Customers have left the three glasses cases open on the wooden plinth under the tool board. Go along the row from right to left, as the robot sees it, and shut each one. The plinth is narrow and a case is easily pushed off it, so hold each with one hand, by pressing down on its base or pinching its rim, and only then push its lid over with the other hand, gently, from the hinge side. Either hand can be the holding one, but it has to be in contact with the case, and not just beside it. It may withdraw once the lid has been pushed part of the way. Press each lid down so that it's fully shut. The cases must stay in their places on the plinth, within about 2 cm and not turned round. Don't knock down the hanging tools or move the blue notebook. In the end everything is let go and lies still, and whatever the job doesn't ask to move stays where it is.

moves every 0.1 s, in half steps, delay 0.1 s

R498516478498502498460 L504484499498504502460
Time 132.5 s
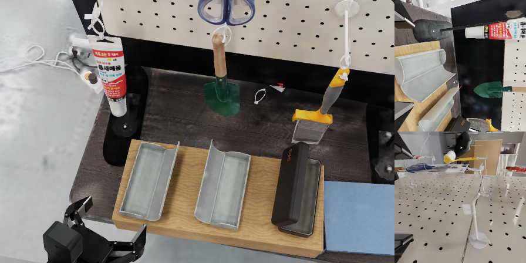C561 R552572346427514566565488575107e588600233 L468685314545528585588499453106e431638189

R497532456495504497460 L508468501495506505460
R499574435491506495460 L531448505493510507460e459498509
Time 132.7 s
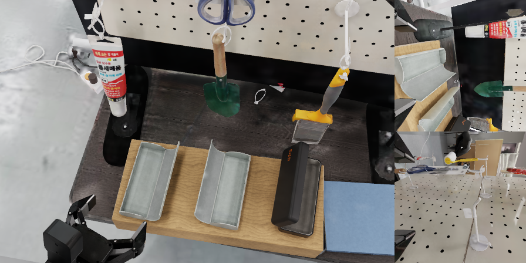C561 R551573343427515567566488574090e589603231 L469683314546530583588499452090e430638189

R501606425487508496460 L554442505493514507460e451498525
R501628425485510494460 L574448508493518509460
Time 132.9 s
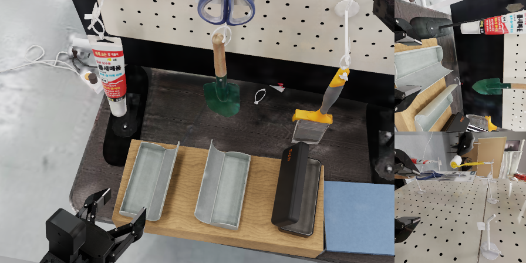C561 R551580336429518568567489573061e591608225 L472679314548534581586499449061e427638190

R502630427485510494460 L583458510493516509460
R502632431485510494461 L588466513493516509460e489504565
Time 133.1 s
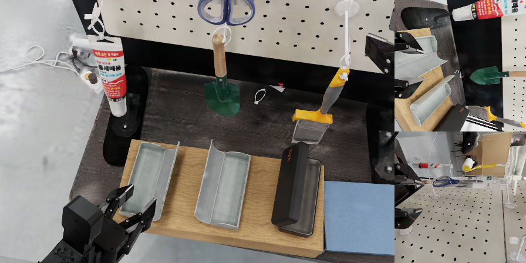C561 R551592329432523570570491571033e592615216 L479675315551539576583501444033e424638193

R503632433485510494474 L588472513493516509474e487502575
R501634435485510494491 L586478514494518511490
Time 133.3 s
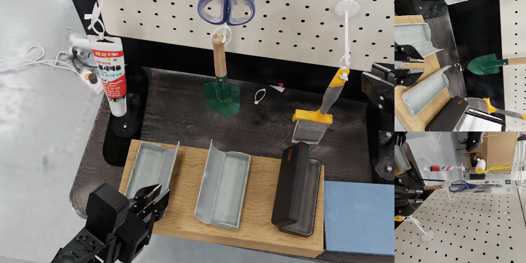C561 R552605322435527571572493569005e591620207 L488673316553544572580501440005e424639199

R503634437485510494500 L591480513491518508500
R504636438485508494500 L590484515491516508500e520494584
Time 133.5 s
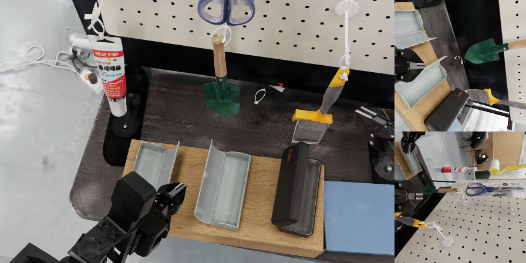C561 R552617316439532572575494566000e591624198 L496672316556548567576502435000e425639207

R502636441485508494500 L590488515491516510500e521490588
R503640445483510495500 L586490516494516511500
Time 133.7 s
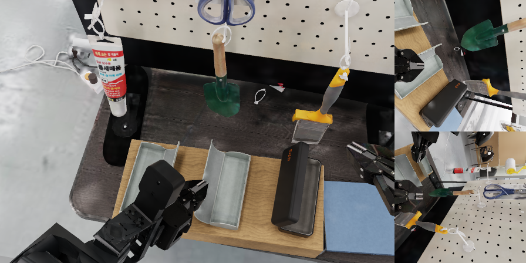C561 R553630311442536573577495564000e589626189 L505671317558553562573501431000e428638214

R499640447483510495500 L588490515491516510500
R500642453485510494500 L591492513491516510500e543476584
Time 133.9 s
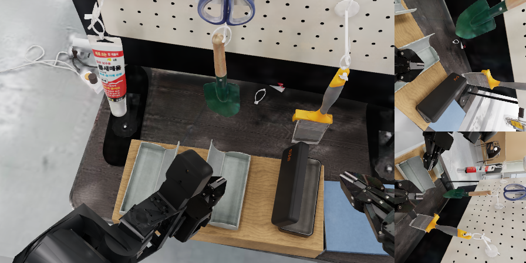C561 R553643306445541573579496561000e588628182 L513671318559557557569502427000e431637222

R499642460485508496500 L590488515491514510500e541468586
R501634471485508496500 L580488515493514509500
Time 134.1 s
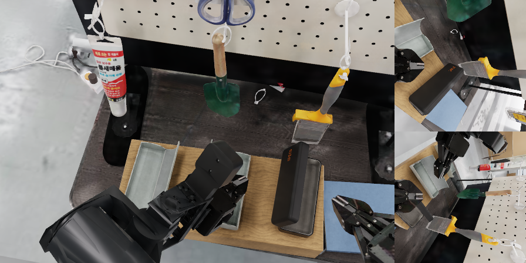C561 R554657302449545573581497559000e586629178 L522671319560561552565501424000e436635230

R502622486485508496500 L573486514495514507500
R500586498489506498500 L552492507495510507500
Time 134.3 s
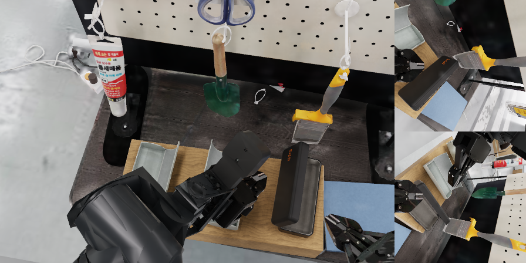C561 R554667300451549572582498557000e584630176 L528670320560564548562501421000e439632236

R499554508496504499500 L536490506497506505500e515474542
R500520510 L517494505e499482529
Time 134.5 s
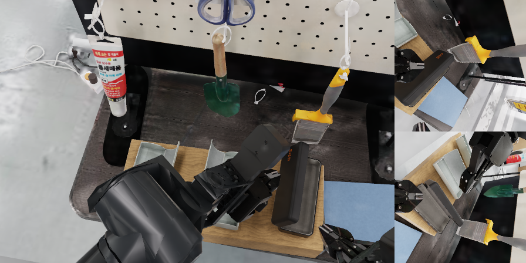C561 R554678300453552571584500555000e582631176 L535670321561566544558500419000e444629241

R499506504 L499498508
hold
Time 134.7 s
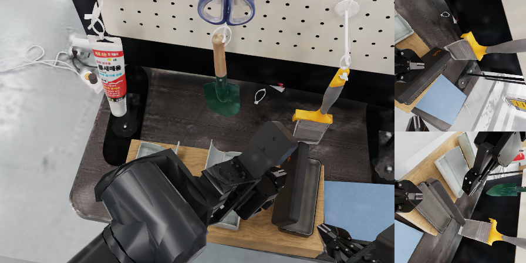C561 R554680300454553571584500554000e581631177 L536669321561567543558500418000e444627243

hold
hold
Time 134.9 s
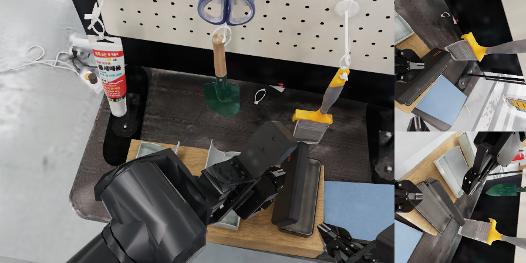C561 R554679300454552571584500554000e581632178 L536669321561567543558501418000e444627243

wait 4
R491514516 L502506502
R483528533500498500500 L507512503
R472544549 L511522502500498500500
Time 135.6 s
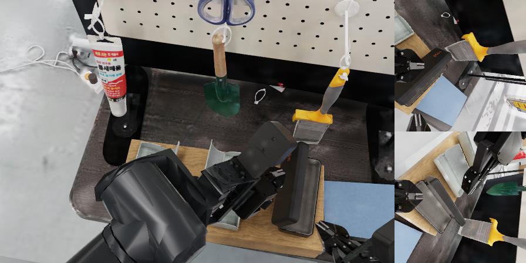C561 R553681302454553571584500554000e580632180 L536670322560567543558501418000e444627244

R467552556 L514528502
R469546544 L512530500e497490517
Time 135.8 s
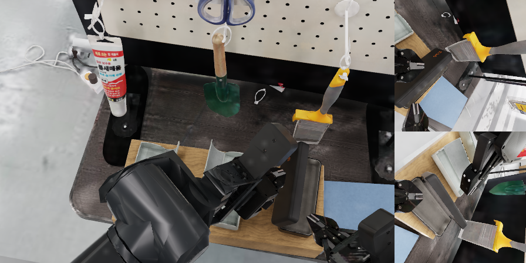C561 R552685306454553571584499555000e578633184 L536671322560567544558501419000e445627243

R479538532 L508530499e492486522
R491530516 L499520506
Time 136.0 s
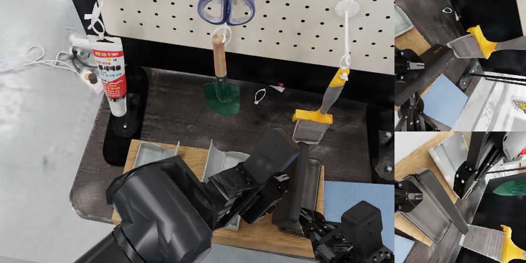C561 R548690311453552571583500555000e575634190 L539675322561566543559499419000e445627244

R495524505 L503514504
R500516502 L502506502
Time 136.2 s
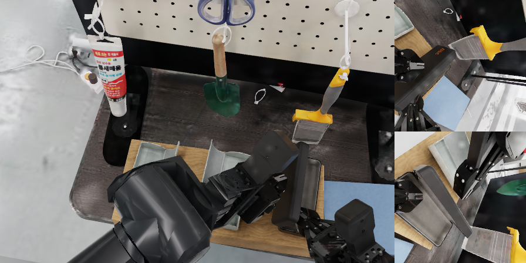C561 R547694313453552571583500555000e573634193 L538677323560567544559501419000e444626246

R500512500e508496509 L504500499e491490516
R502510498e509496507 L504496499e491490516
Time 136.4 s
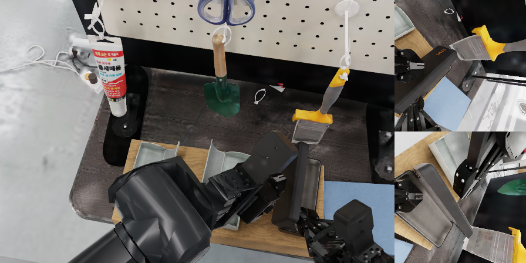C561 R547695313453552572584499555000e573634193 L538678322560567544559500419000e444625246

R501510494 L497498505
R503510493
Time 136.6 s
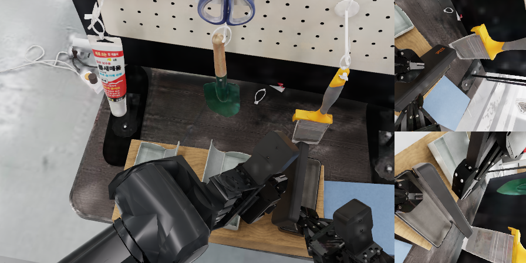C561 R547695314453551572583499555000e574634194 L538678323560567544559500419000e443624248

R503510493
R503510493 L504500497
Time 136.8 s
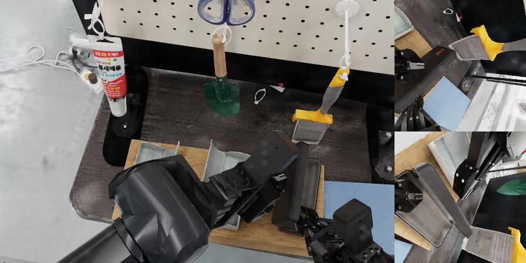C561 R547695314453551572583499555000e574634194 L538678323560567544559501419000e443624248

R503510493
R503510493
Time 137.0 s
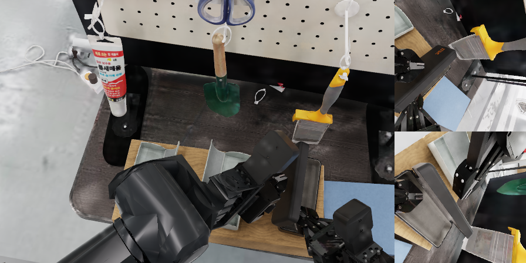C561 R547695314453551572583499555000e574634194 L538678323560567544559501419000e443624248

R503510493
R503510493
R503510493 L513500496
R503510493 L529500493
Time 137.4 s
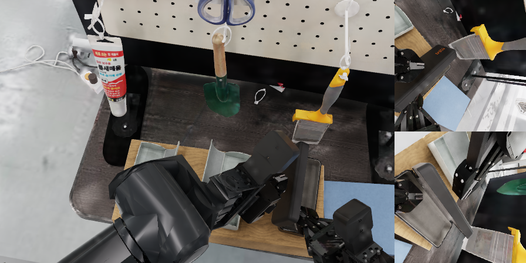C561 R547695314453551572583499555000e574634194 L539678323560567544559501419000e444624248

R503510493 L531498493
R503510493 L524498496
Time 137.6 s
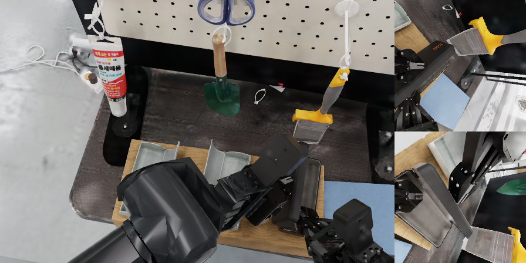C561 R547695314453551572583499555000e574634194 L542678322560567544559500419000e446624248

R503510493 L518502497e505486517
R503510493 L518502497e503484520
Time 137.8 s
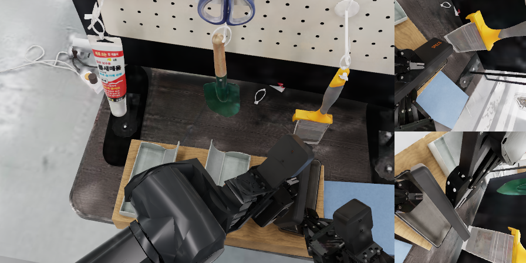C561 R547695314453551572583499555000e574634194 L544678321560567544559500419000e447624248

R503510493 L507502503
R503510493 L503502504
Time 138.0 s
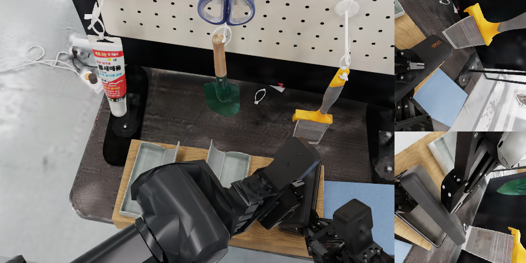C561 R547695314453551572583499555000e574634194 L546678321560567544559500419000e448622250

R501504496e513494502
R500496498e515494504
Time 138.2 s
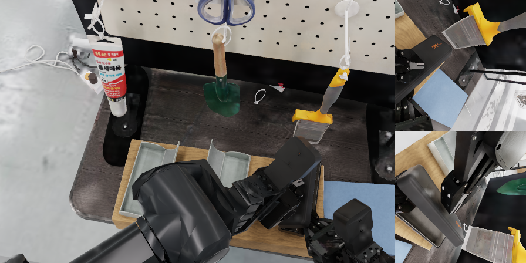C561 R547695314453551572584500555000e574634194 L546679321560567544559500419000e448622250

R511486482 L498498502e489488518
R521476470 L498496502e485486521
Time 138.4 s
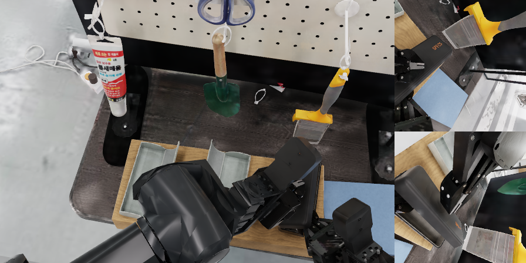C561 R547695313453552571584500555000e575633194 L546679321560567544559500419000e448622250

R534468452 L491500508
R540462438
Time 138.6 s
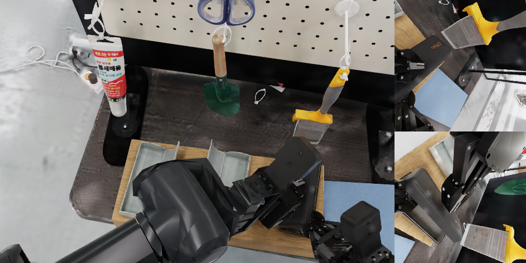C561 R549691310453552571583500555000e579632190 L546678321560567544558501419000e447621252

R539466441 L511506494
R534474448 L523512492
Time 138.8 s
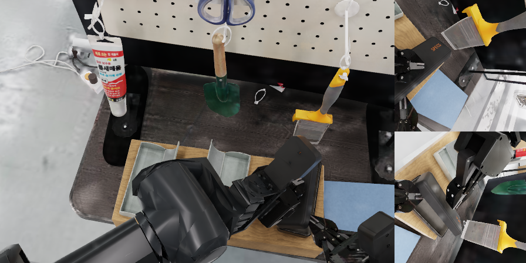C561 R553686305453552572584499555000e582631184 L546678321560567544558501419000e447620252

R522482462 L527514491e518486511
R516490473 L525514492e516484513
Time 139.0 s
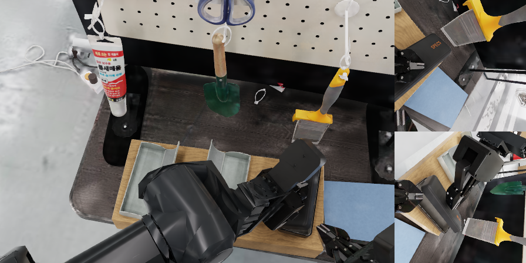C561 R556684301453552572584499555000e585630179 L549680320560567544559500419000e449620252

R506496485 L514514500
R503500493 L512512498
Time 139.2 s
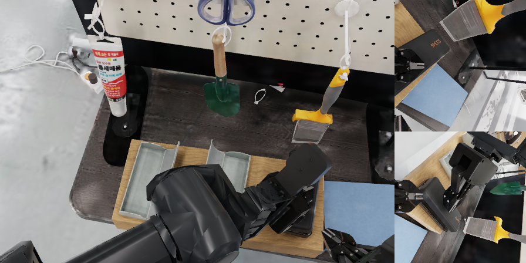C561 R557683299453552572584499555000e586629177 L551681319560567544558500419000e451619253

L506514499
L502516500
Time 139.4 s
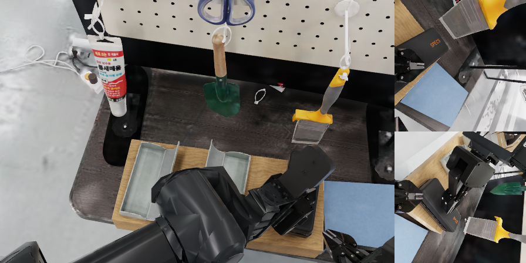C561 R557683298453552571584499555000e586629177 L552683319560567544558501419000e452619253

L500514500
L500512500e500488512
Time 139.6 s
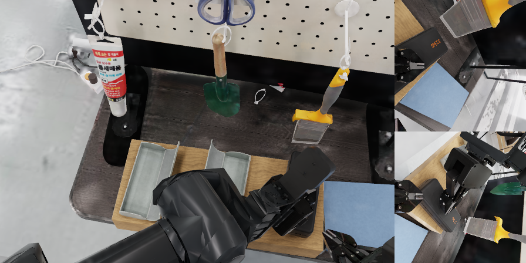C561 R557683298453552571584499555000e586629177 L552684319560567544558501419000e453619252

L498510498e496488513
L490510502
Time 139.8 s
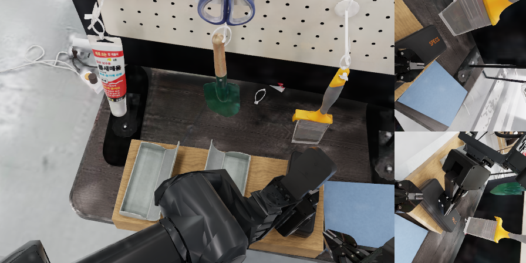C561 R557683298453552571583500555000e586629177 L554684319561566544558500419000e453618253

L488510502
L488510502
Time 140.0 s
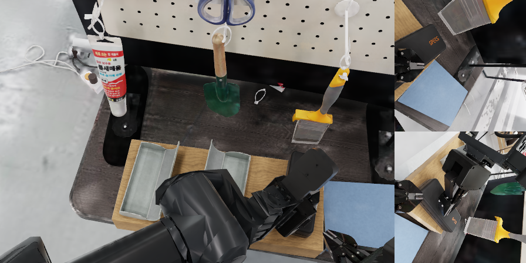C561 R557683298453552571583500555000e586629177 L554684319561566544558500418000e453617254

L488510502
L488510502
L488510502
L488510502
R488500488498498500500 L480486503
R476500476 L472460505
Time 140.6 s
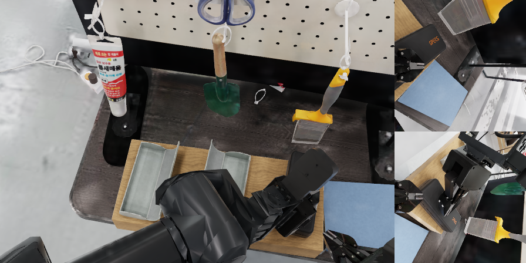C561 R557683298453553571583500555000e586629176 L553684319561566543558500418000e452617254

R447498487498498498500 L435442513500496500500
R425500501495498497500 L401438517
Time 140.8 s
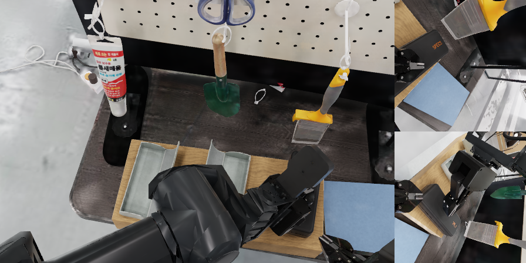C561 R554683296453554570583500556000e586629175 L549680319560567543558500419000e447617255

R410492521 L370468520
R412488533500498498500 L367488517
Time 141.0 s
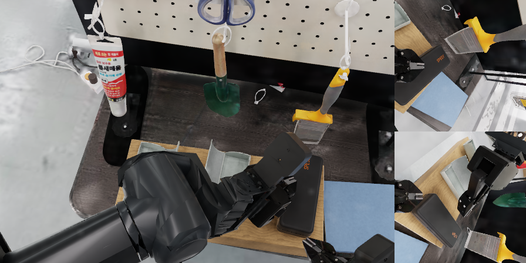C561 R549684295453556569583500556000e584630175 L542675320560567544559500419000e439618256

R413488539 L366504513500496500500
R414486541500498498500 L366508513
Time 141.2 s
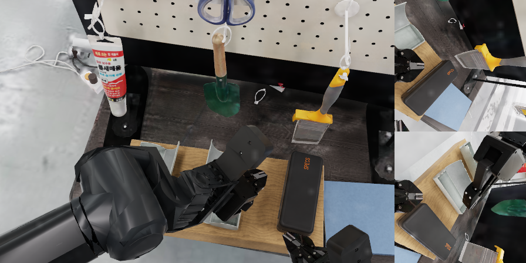C561 R538683298454557568583500556000e580632180 L525673323560566545559501420000e425617255

R421490538 L378512509
R429490536500498500500 L388510509
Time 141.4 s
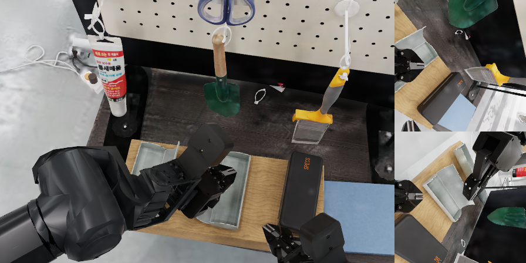C561 R532683301454558567582500557000e577633184 L515674324560566545560501420000e416616254

R448492527 L419504504
R465492518500498498500 L445502501
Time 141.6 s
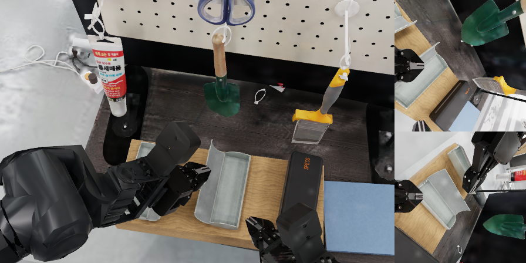C561 R524682304453558566582501557000e573635188 L502674326559566546560501420000e407614251

R484496511 L477500498
R493496507 L491500497
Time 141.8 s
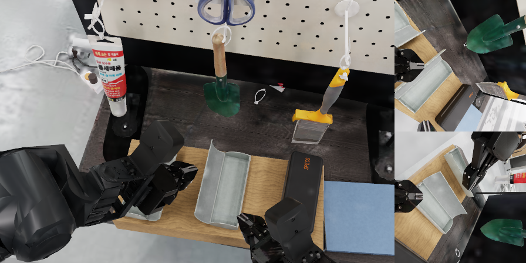C561 R521682306453559566582500558000e571635190 L498675326559567546560502420000e404613250

R501498504 L499500496
hold
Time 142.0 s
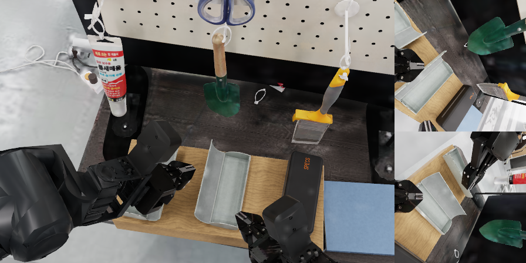C561 R521682306453559566581500558000e571635191 L497674326559567546560501420000e403613250

hold
hold
hold
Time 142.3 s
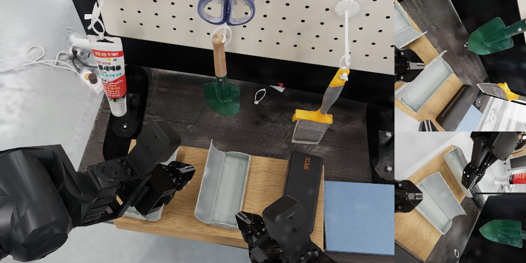C561 R521682306453559566581500558000e571635191 L497675326559567545560501420000e403613250

hold
hold
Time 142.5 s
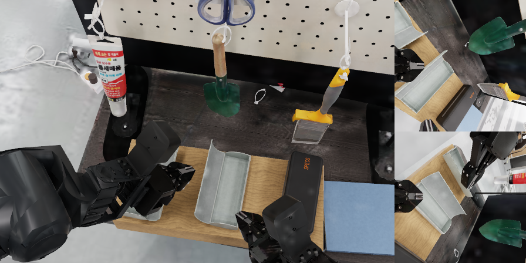C561 R521681306453559566582500558000e571635191 L497675325559567545560501420000e403613250

hold
hold
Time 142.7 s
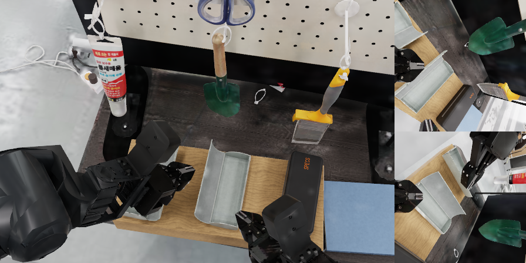C561 R521681306453559566582500558000e571635191 L497675326559567545561501420000e403613250

R492512512 L502506500
R484522523 L504512501
R475534531 L504524501
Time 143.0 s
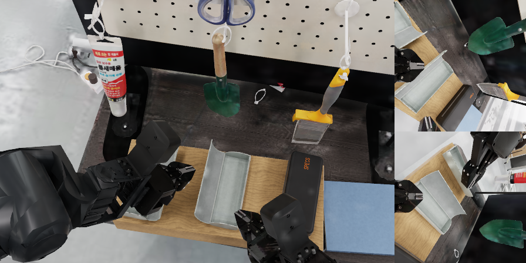C561 R520683308453559566582500558000e570635192 L497675326559566546561501420000e403613250

R472540537 L508534501498498500500
R475540531 L506536499
